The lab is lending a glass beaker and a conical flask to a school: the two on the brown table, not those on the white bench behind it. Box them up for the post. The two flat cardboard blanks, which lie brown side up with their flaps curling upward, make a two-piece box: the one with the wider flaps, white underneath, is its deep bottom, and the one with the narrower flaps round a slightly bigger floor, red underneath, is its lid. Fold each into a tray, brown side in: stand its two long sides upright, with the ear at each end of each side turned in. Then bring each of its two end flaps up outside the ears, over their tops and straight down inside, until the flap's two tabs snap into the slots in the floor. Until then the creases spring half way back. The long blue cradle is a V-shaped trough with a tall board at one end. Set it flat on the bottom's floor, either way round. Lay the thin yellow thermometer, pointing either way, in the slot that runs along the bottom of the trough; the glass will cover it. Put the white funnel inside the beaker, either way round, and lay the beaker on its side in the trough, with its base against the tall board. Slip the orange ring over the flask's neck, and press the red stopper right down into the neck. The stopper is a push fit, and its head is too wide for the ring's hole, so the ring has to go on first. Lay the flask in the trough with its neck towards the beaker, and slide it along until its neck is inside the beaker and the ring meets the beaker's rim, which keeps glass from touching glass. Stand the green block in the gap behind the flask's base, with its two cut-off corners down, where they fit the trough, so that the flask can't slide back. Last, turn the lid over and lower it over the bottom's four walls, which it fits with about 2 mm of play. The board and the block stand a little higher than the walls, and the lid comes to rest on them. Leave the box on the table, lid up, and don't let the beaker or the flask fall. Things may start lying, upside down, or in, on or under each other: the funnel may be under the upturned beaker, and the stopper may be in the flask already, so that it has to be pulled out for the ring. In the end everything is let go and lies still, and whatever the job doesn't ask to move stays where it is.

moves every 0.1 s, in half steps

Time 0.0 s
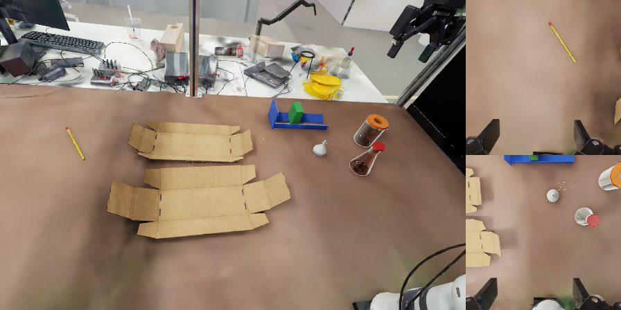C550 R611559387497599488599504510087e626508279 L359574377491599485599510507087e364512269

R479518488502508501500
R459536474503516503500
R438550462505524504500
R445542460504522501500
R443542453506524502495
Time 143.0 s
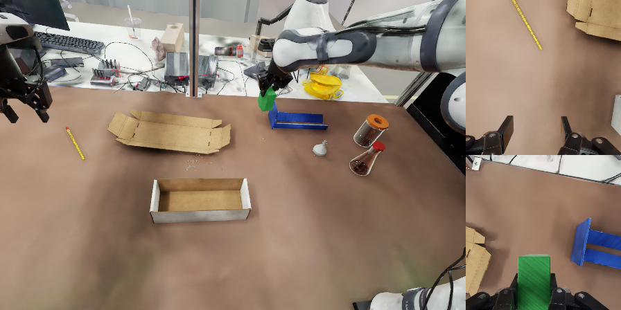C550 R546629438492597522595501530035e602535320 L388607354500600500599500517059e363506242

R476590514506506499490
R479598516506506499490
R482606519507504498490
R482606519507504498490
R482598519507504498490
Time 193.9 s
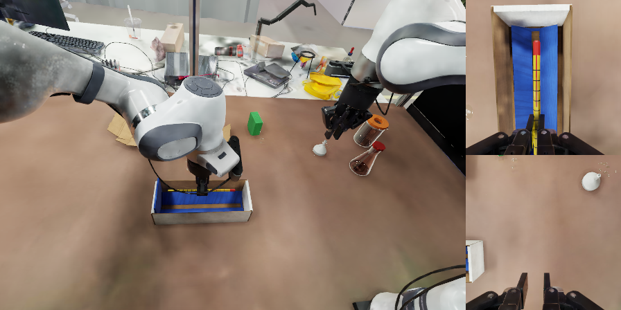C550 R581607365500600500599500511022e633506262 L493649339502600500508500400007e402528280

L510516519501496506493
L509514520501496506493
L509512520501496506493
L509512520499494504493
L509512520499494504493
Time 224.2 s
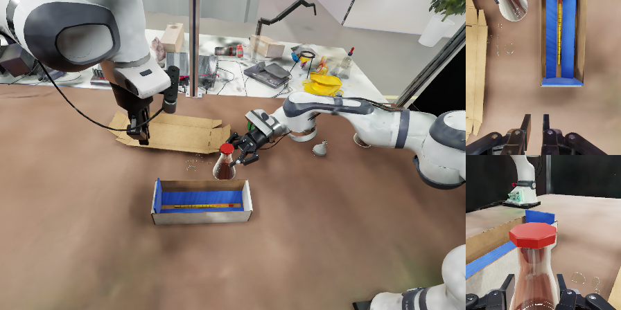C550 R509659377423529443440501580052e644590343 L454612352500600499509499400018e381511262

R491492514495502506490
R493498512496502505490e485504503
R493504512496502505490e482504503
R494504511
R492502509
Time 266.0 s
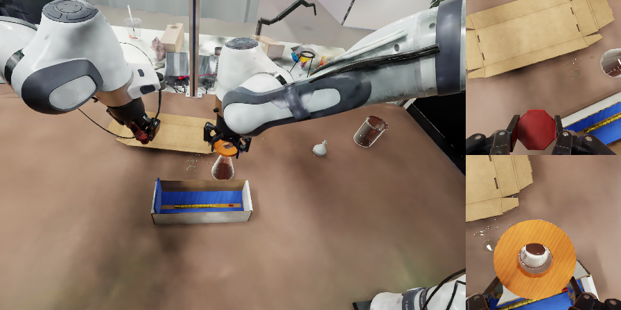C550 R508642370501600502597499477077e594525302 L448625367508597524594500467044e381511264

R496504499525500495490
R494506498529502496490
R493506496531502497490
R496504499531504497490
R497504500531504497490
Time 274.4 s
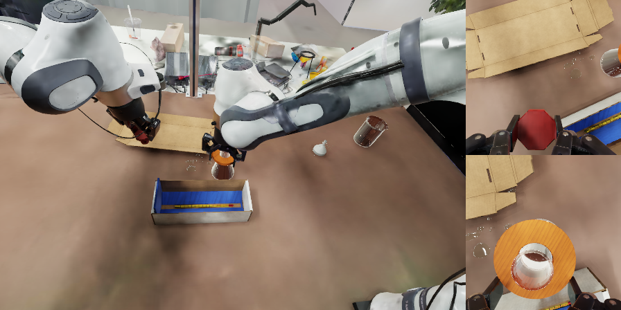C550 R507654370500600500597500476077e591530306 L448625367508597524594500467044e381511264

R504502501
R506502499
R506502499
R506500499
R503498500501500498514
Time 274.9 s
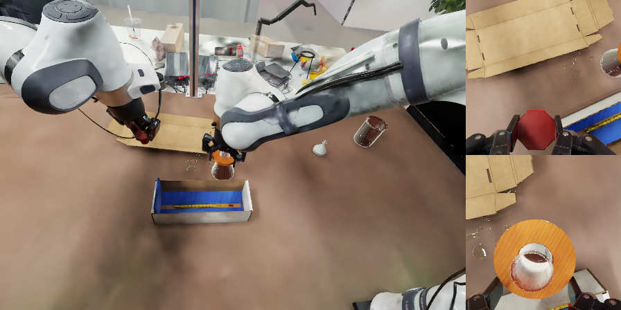C550 R507654371500600500597500477077e591530306 L448625367508597524594500467044e381511264

R503498500500500500510
R501496498500500500510
R501496498500500500506
R501498498
R501498498
R501496498
R503496500
R503496500
R501498498
R503498497
R503468497
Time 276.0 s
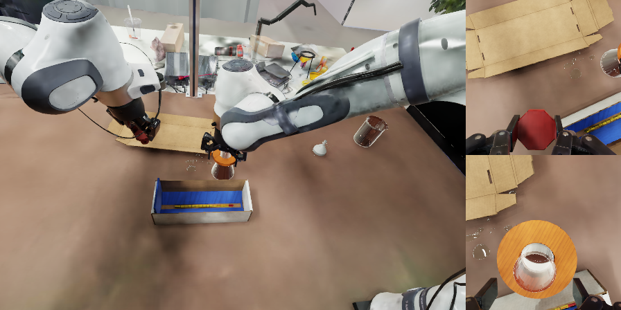C550 R507654371500600501597500477087e591529306 L448625367508597524594500467044e381511264

R503438497
R504412495
R504396493
R502420488
R497452487
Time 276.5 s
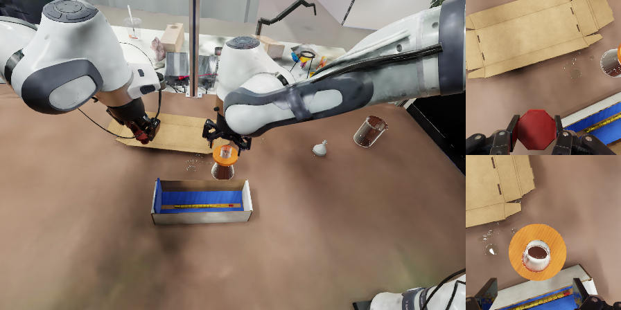C550 R508640372500600504597501476087e594525302 L448625367508597524594500467044e381511264

R495484488493500499500
R495504488493498499500
R493508489493498499500
R493508489493500499500
R492508494494498501500
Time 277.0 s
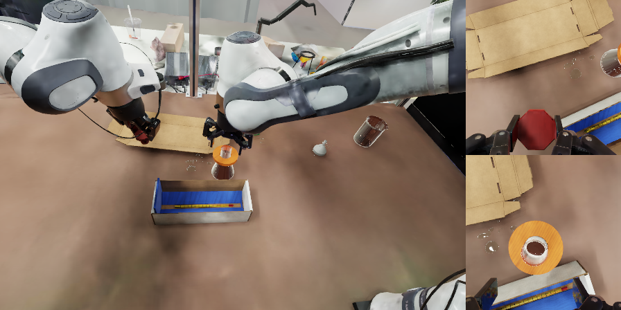C550 R509639370501600502597500476087e595524301 L448625367508597524594500467044e381511264

R491506498
R493504502
R495500506
R496498507
R498498506
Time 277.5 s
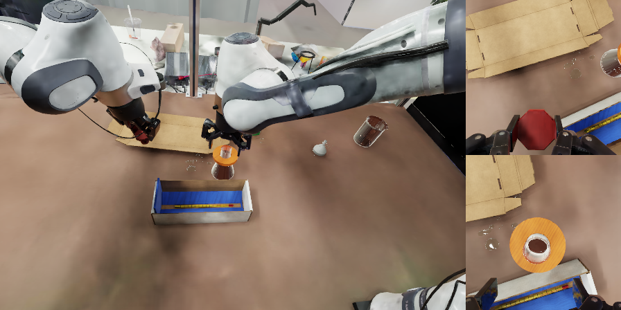C550 R508639370500600501597500477087e594524301 L448625367508597524594500467044e381511264

R499498504
hold
hold
hold
hold
R526486509500500500472 L529494506
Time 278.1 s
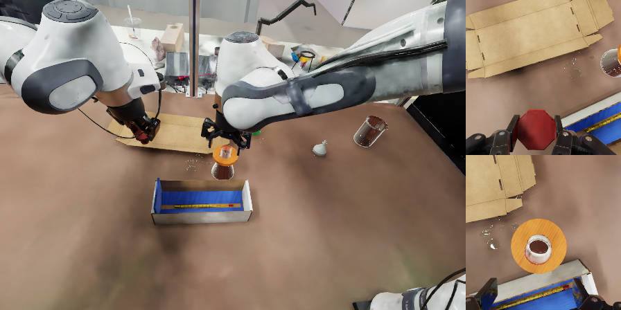C550 R508639370500600501597500477086e595524302 L448625367508597524594500467044e381511264

R550472521500500500472 L556490510
R571458527500500500474 L580486517
R587450530500498500460 L593488522
R595450527500498500470 L595496527
R601454522501498498478 L594502531
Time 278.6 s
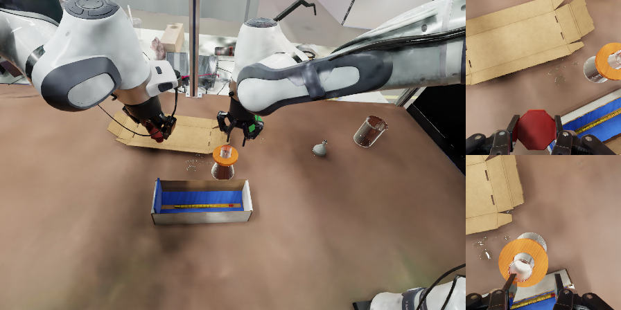C550 R518633378500600499597500478042e599522302 L461621368511596525594498466044e384513266

R583468509501498498488 L571506530499496504490
R586476509 L575508531499496504490
R590482510 L580508532498496506490
R588486510 L575506531498496506490
R595488517503498500500 L583506532498496506490
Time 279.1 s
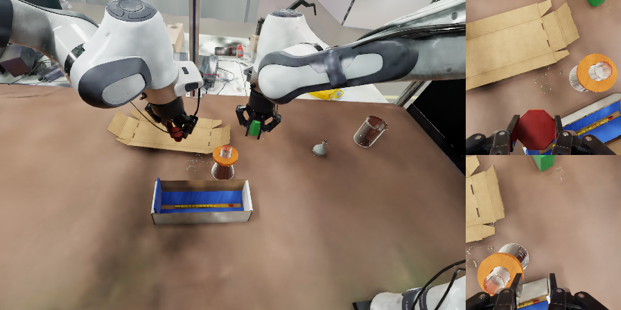C550 R531630383500600499598500479035e605519300 L473621370511596525594498466044e390517271

R600490518 L587508533
R598492519 L587508533
R601494522 L587512533
R603494523 L584514533
R600494523504498501500 L580516532
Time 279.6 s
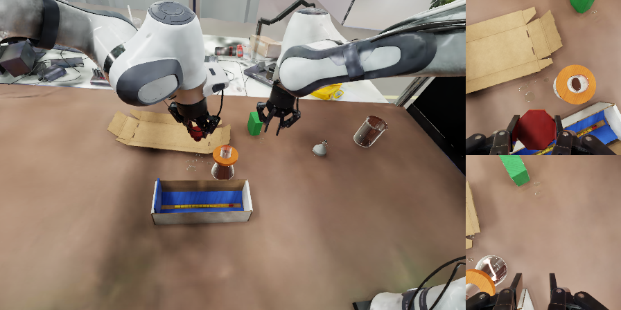C550 R547630389501600498598499480035e609517299 L487622372510596524594499466044e398524277

R600494526 L584524536
R599494528506498502500 L590532536
R598494526506498502500 L593538535
R598496526506498502500 L590550536
R598496526506498502500 L584560536
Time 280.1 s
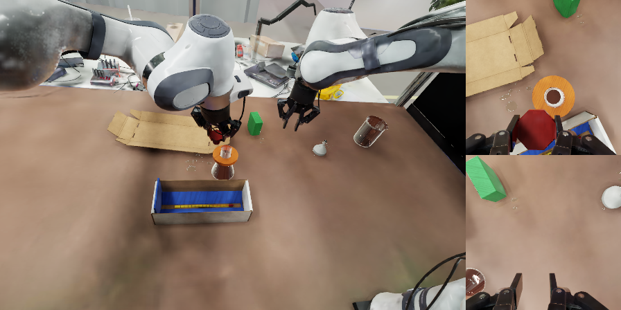C550 R564630396501600497598498482035e614516299 L502627375510597524594499466044e407533282

R595496527506500502500 L576564537
R596496528506500502500 L553548533
R595494529506500502500 L533530530
R594494528506498502500 L515514526
R592498530507498501500 L505502522502496504490
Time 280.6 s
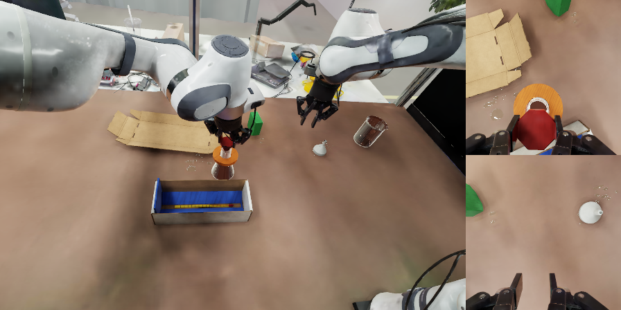C550 R581630403501600497599499483035e618516300 L509635377509597523594499466044e413542287

R594500531507498501500 L505496519
R582502529507500501500 L509490515
R583514532 L508488509
R581524534506500502500 L505490504
R576530534 L503494500
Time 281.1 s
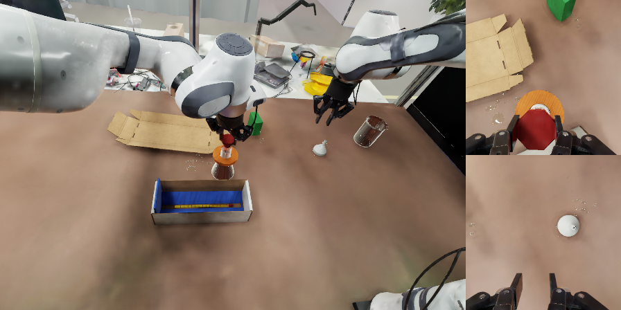C550 R597631408500600498599499484035e621516302 L510634379508597524595500468044e414545288

R573546534
R570556535 L498502496
R564560535506498499500 L498502496
R548548530 L498502496
R540542528 L498502496
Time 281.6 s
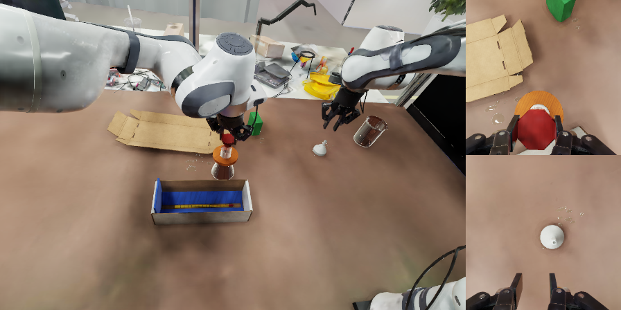C550 R608640412500600498599500485035e623519307 L510634379508597524595500468044e414545288

R532534527 L498502496
R530530527 L498502496
R529526524
R526524522
R523520522
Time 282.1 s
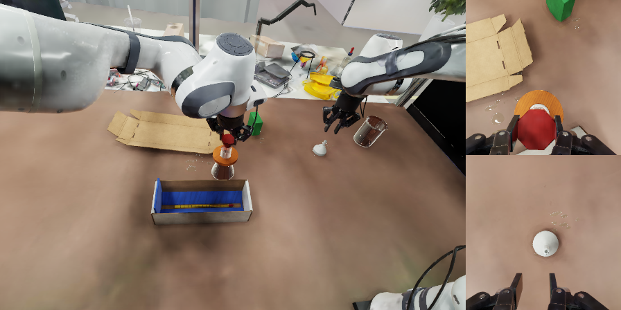C550 R612646414500600498599500485035e624522310 L510634379508597524595500467044e414545288

R522518521
R520516519
R520516519
R519514518
R517510517 L499496502
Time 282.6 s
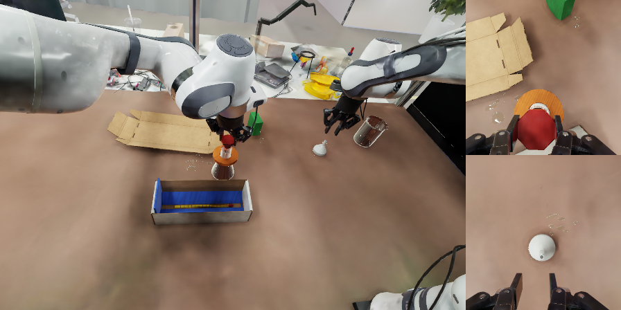C550 R614648415500600498599500485035e624523312 L510634379508597524595500467044e414545288

R513506516 L499496502
R511502515 L499496502
R510500513 L499496502
R510500513 L499496502
R510500510
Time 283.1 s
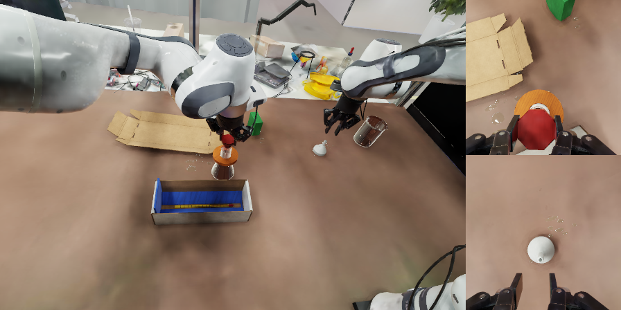C550 R615649416500600499599500485035e624523313 L510634379508597524595500467044e414545288

R508500509
R505502504
hold
R497502497
R495500496
